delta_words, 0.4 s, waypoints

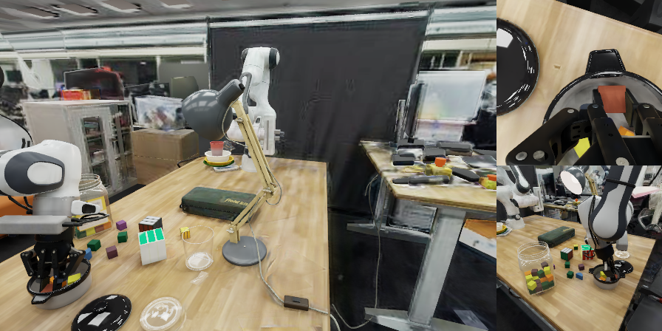R -453 454 454, 0 92 -39, -100 -1 -1, 26. Camera 493, 0 30 95, 100 -2 0

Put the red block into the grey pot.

R right 3 down 11 away 6 tipaway 1 tipright 1 close 26
